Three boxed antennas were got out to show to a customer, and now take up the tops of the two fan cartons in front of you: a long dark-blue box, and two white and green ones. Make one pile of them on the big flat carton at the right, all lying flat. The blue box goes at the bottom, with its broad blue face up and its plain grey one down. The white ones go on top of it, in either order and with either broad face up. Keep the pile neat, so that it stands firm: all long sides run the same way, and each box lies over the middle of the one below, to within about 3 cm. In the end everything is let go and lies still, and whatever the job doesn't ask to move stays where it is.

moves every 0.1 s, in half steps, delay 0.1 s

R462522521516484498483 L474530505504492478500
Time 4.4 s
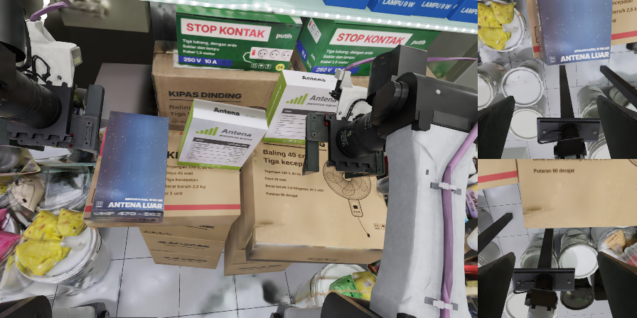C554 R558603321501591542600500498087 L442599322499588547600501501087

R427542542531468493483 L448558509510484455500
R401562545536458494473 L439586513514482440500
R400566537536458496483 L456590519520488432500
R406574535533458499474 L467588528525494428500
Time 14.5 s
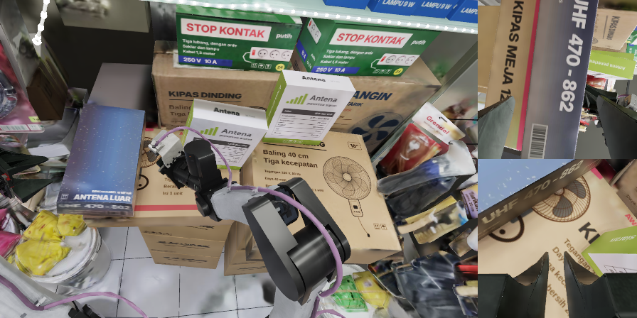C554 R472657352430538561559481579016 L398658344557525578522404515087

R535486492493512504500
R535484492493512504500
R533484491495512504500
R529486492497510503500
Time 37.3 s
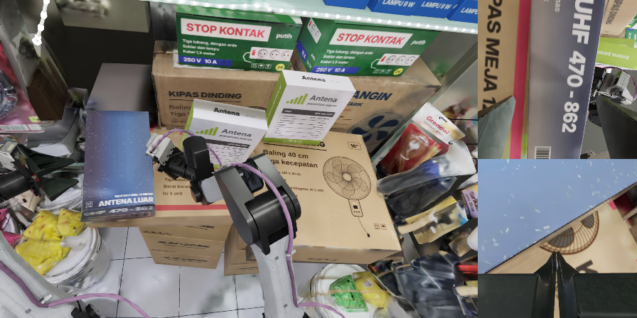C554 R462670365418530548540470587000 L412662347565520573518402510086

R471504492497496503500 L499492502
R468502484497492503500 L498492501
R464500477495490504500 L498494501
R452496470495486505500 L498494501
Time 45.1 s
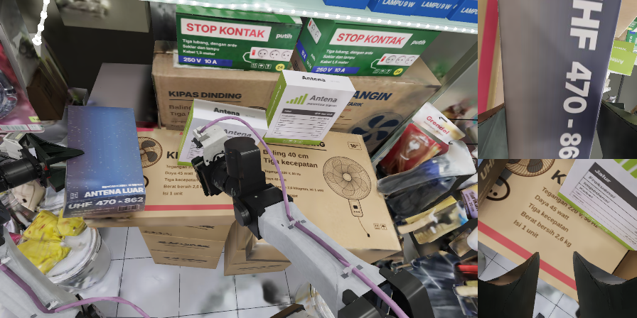C554 R500641338449552568579498561038 L419653349565527570518404521075

R613452468478550502508 L494360502532506503490
R611440472482550503512 L492388502534506503490
R608428477488548501507 L491418505534506501490
R608424477490548501511 L493442504530506498490
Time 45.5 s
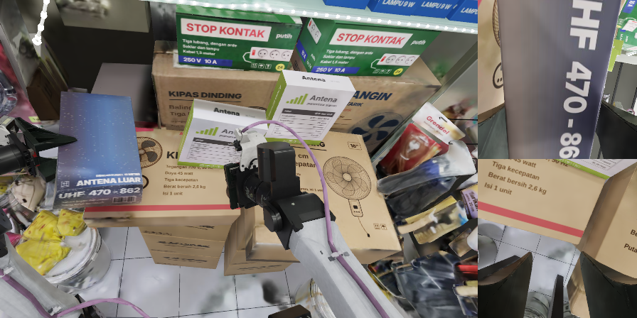C554 R521638328470567568593506535052 L419640348565528570520404520075

R609426475489546499508 L495448504527506494490
R611430474491544498512 L494448502526506495490
R613432472491542496508 L496448501526506495490
R612432468492540494511 L495448504528506496490
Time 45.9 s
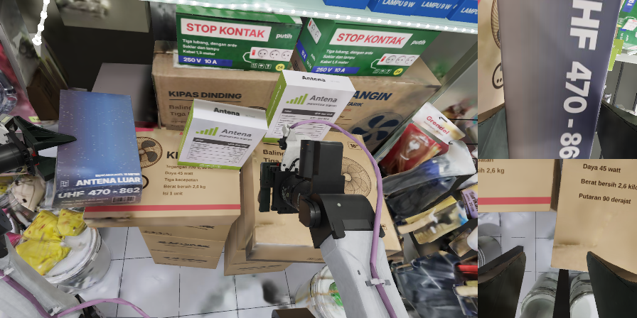C554 R541630319490576564599507507067 L419640348565529570521404520075

R612432468494538493507 L493448504528506496490
R613434466495536491511 L493448504528506496490
R614434463495532489508 L493448504528506496490
R612438462493530490508 L491448507528504496490
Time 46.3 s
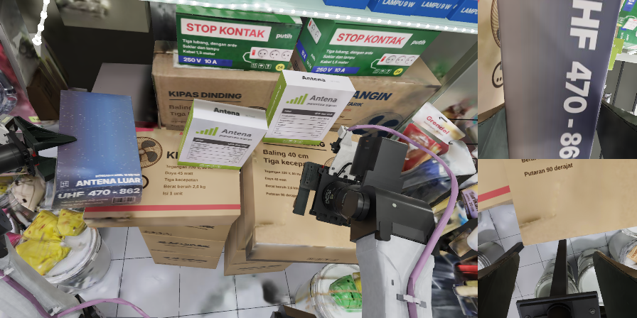C554 R561622310509581557597506478080 L419640348565529570521404520075

R614440461493528490500 L491450507527504494490
R613442457493526491500 L493450504525504493490
R610440456495524491500 L496450501524506491490
R606438455498520492500 L496450501524506491490
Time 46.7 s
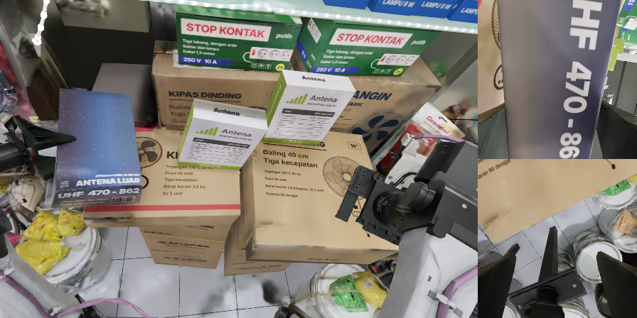C554 R580614299525584548588500453086 L418640349565529570523404518075

R606438455500518494500 L496450501525506493490
R599442455501508496500 L495450504527506494490
R594444457503498497500 L493450506527504494490
R561462480503488497500 L493448504527504494490
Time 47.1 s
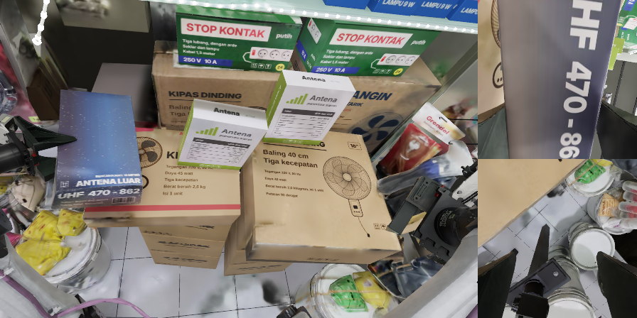C554 R597605288535585540578497437086 L419640348565529570522404519075

R533476505505482496500 L494450502524504491490
R509488518505482496500 L498450499522506490490
R509490518506486498500 L500450500522506490490
R509490518504488499500 L497450503525506493490
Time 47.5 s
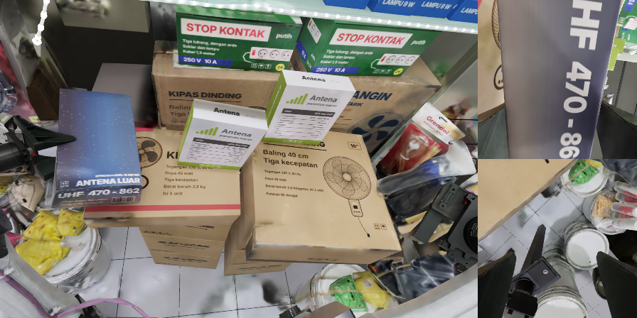C554 R602602285535584541579497438086 L419640348565529570522404519075

R511492516504490499500 L493450504527504494490
R511492516504492499500 L493450504527504494490
R511492516504492499500 L495450504525504493490
R509492516504492499500 L498450501522506490490
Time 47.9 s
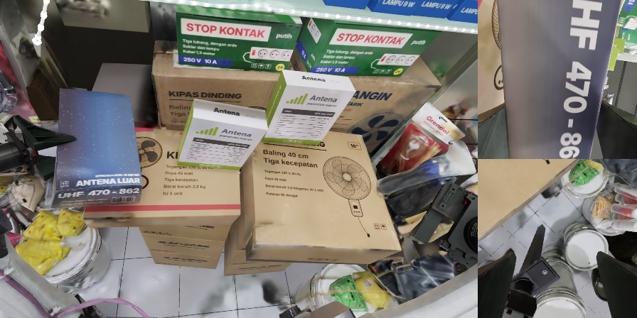C554 R602602285535584541579497439086 L418640349565529570523404518075

R509492516504492499500 L498450501524506491490
R509492516504492499500 L494450502525506493490
R511492516504492499500 L493450504527504494490
R511492516504492499500 L493450506527504494490
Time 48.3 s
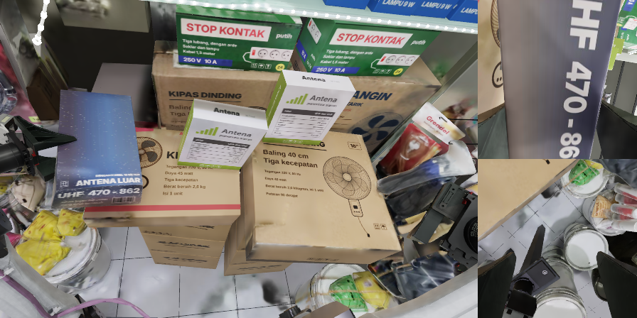C554 R602602285535584541579497439086 L419640348565529570522404519075

R508494514502492499500 L495450504527504492490
R508494512502494499500 L499450498522506490490
R508494512502494499500 L499450498522506490490
R507496510502494499500 L498450501524506491490
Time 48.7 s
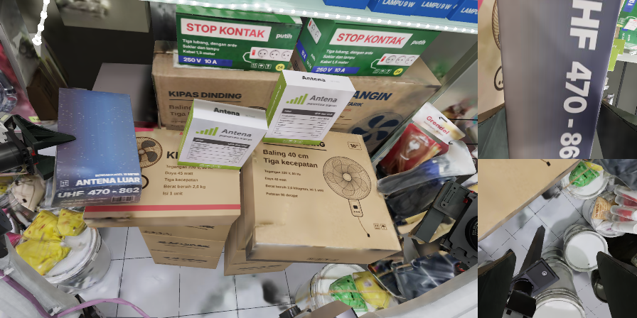C554 R602601285535584542580497440086 L418639348565529570522404519075

R507496510502494499500 L493450504527506494490
R508496512502494499500 L493452504527506494490
R506496513502494499500 L493450504527504494490
R506496513502494499500 L493450506527504494490
